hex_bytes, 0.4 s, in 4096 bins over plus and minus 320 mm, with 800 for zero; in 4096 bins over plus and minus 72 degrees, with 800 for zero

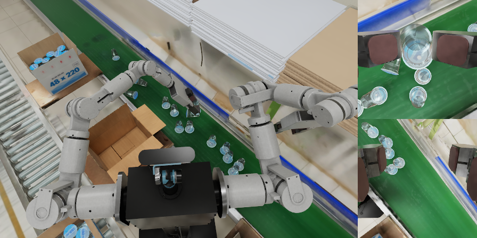R 452 874 489, -1 95 30, 100 0 4, 101. L 94 1077 789, 53 84 14, 22 2 -97, 8. Camera 1313, -1 84 54, 100 2 0

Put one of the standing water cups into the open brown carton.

8008008008008008000008AF7E15ED81284F86CFEA
